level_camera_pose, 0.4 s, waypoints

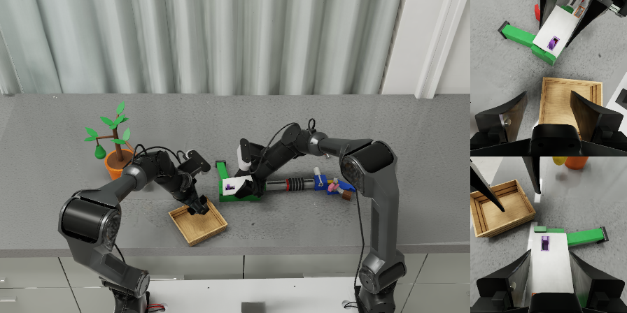R 20 1027 942, -65 76 -2, -4 0 100, 57. L -98 1014 876, 37 89 27, 59 0 -81, 70. Camera 1065, 0 70 71, 100 0 0
R505757486435576498496500600057 L476753469537589527559500419070

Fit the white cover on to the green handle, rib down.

R504757486435576498496499600017 L476754469537589527559500419070
